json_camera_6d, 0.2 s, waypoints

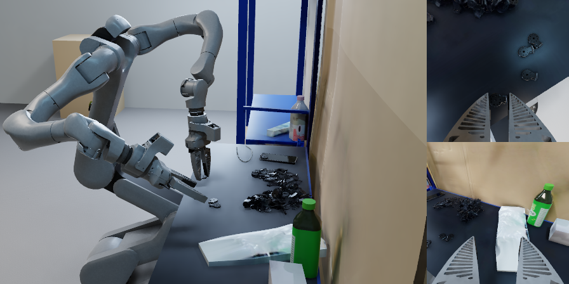R -47 143 1427, 77 44 45, 33 33 -89, 92. L -41 126 1874, 8 96 27, -63 26 -73, 38. Camera 813, 0 -94 -34
{"right": {"position": [-0.047, 0.143, 1.427], "rotation": [0.542, -0.834, -0.107, 0.328, 0.328, -0.886], "gripper": 0.092}, "left": {"position": [-0.041, 0.126, 1.874], "rotation": [0.772, 0.115, -0.626, -0.631, 0.259, -0.731], "gripper": 0.038}}

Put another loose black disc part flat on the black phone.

{"right": {"position": [-0.047, 0.143, 1.427], "rotation": [0.542, -0.834, -0.106, 0.329, 0.326, -0.886], "gripper": 0.094}, "left": {"position": [0.002, 0.086, 1.905], "rotation": [0.802, 0.087, -0.591, -0.589, 0.278, -0.759], "gripper": 0.032}}
